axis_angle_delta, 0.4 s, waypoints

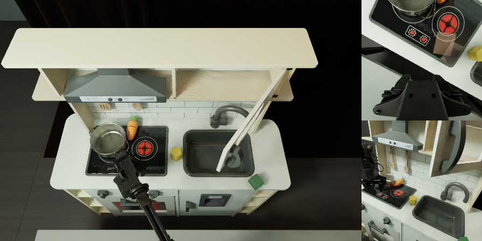R 243 130 114, 14 3 -99, 47 -88 3, 37. Camera 0 0 837, 51 -2 -86, -3 -100 0

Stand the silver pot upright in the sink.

position: 10.5 12.9 -3.2; rotation: 0.17 -0.10 0.98 20.8; gripper: 3.6
